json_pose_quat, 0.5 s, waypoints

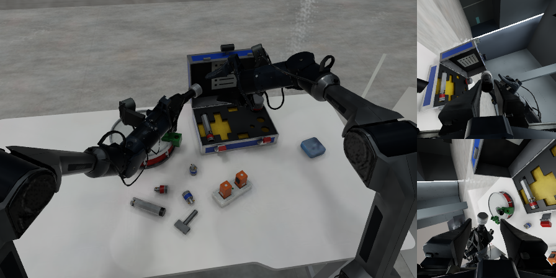R 474 -78 246, 38 80 -46, -30 -37 -88, 57. L 440 25 231, 81 -59 1, -15 -19 97, 24. Camera -107 13 723, 65 -8 -76, -10 -99 2
{"right": {"position": [0.474, -0.078, 0.246], "rotation": [0.510, -0.823, 0.235, -0.088], "gripper": 0.057}, "left": {"position": [0.440, 0.025, 0.231], "rotation": [0.588, 0.662, 0.239, 0.399], "gripper": 0.024}}

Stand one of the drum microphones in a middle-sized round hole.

{"right": {"position": [0.466, -0.063, 0.247], "rotation": [0.525, -0.807, 0.268, -0.037], "gripper": 0.058}, "left": {"position": [0.441, 0.025, 0.231], "rotation": [0.587, 0.662, 0.239, 0.399], "gripper": 0.000}}
